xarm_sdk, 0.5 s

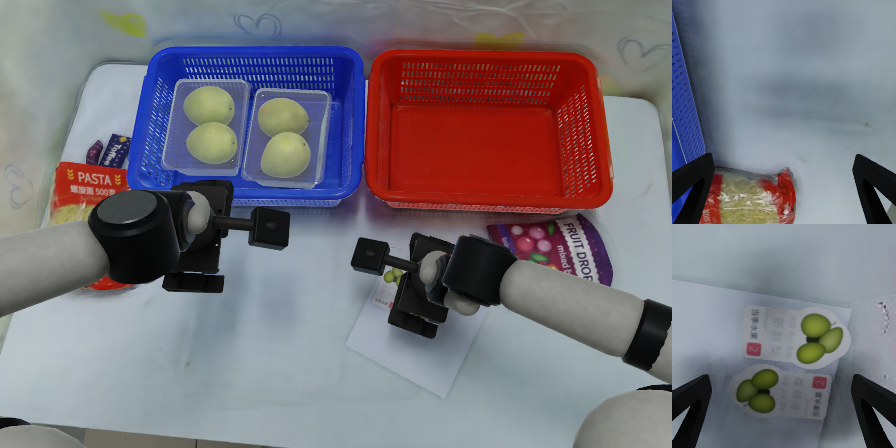R 302 -75 31, 5 25 -97, 97 -26 -2, 89. L 312 188 166, 3 2 -100, -100 -1 -3, 89. Camera 88 -14 826, 37 6 -93, 5 -100 -5
right.set_servo_cartesian([301.8, -74.8, 31.3, -179.1, -14.5, 74.8])
right.set_gripper_position(843)
left.set_servo_cartesian([312.4, 187.8, 166.1, -178.1, 1.1, -89.4])
left.set_gripper_position(842)

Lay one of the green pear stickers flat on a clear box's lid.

right.set_servo_cartesian([297.5, -82.3, 20.8, -179.6, -14.4, 73.7])
